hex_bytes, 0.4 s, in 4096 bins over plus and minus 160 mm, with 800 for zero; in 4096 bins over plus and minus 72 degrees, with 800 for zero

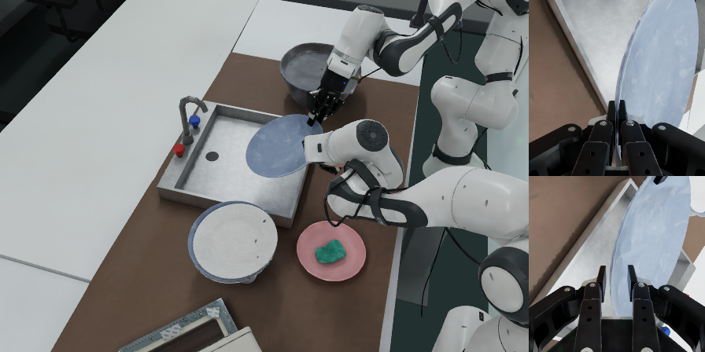R 147 945 977, -38 85 -37, -79 -51 -35, 27. L 131 958 843, -27 81 53, -71 -53 46, 5. Camera 1192, 0 77 63, 100 0 0

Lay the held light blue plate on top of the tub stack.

80280574A800800800B00800800800800800800FFE
